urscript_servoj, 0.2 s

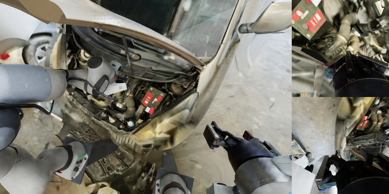R joints -3 -64 -9 -160 -3 125 -5, 345 -362 1204, 48 2 -88, 3 100 3, 88. L joints -18 28 1 -134 -6 161 -42, 489 165 781, -1 -3 -100, -53 85 -2, 5. Camera 305 -181 1631, 17 18 -97, 26 -96 -13
servoj([-0.0485, -1.1119, -0.1492, -2.7866, -0.0606, 2.1886, -0.0846]) # right
rq_move(1) # right
servoj([-0.3055, 0.4817, 0.0242, -2.3305, -0.1057, 2.8176, -0.7381]) # left
rq_move(241) # left

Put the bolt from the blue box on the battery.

servoj([-0.4921, 0.4554, 0.0454, -2.3390, -0.0419, 2.8027, -0.8888]) # left
rq_move(254) # left
